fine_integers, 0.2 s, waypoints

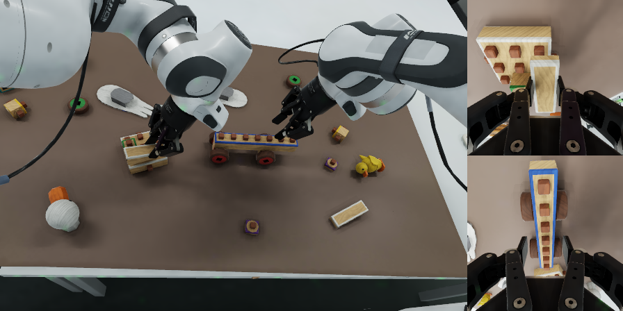R 468 -209 123, -4 43 -90, -100 -2 4, 47. L 406 96 80, -19 46 -86, -92 -38 0, 31. Camera 8 11 714, 52 -15 -84, -2 -99 16
46805,-20948,12323,-19974,19805,4909,4724,40572,9572,8024,-23116,15468,6216,3139

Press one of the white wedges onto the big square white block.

46774,-20964,12308,-19976,19741,4826,4724,41175,9763,6824,-23193,15535,5997,3
